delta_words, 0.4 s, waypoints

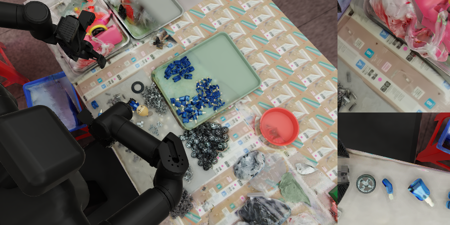R -247 1105 182, -8 99 11, 68 -3 73, 34. L -321 958 456, 2 100 -1, 96 -2 -29, 108. Camera 1117, 0 97 25, 100 0 0

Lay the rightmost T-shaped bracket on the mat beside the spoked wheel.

R right 10 up 50 near 10 tipaway 0 open 12 L up 1 tipaway 0
